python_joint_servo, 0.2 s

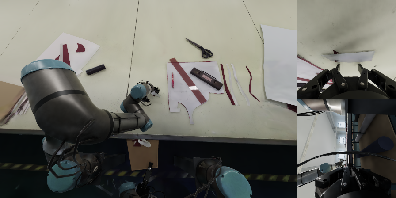R joints 192 -42 111 -70 -151 90, 31 -16 -8, 95 -30 0, 0 0 -100, 5. L joints 39 -55 120 -191 -74 -21, 559 -17 13, 56 -26 -79, 43 90 0, 68. Camera 122 -10 794, 39 3 -92, 4 -100 -1
right.servo_j([3.351, -0.728, 1.945, -1.218, -2.629, 1.568])
right.gripper.move(0.005)
left.servo_j([0.675, -0.956, 2.099, -3.328, -1.300, -0.358])
left.gripper.move(0.068)

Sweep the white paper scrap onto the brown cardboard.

right.servo_j([3.350, -0.726, 1.944, -1.217, -2.628, 1.568])
right.gripper.move(0.000)
left.servo_j([0.667, -0.959, 2.121, -3.344, -1.297, -0.363])
left.gripper.move(0.067)
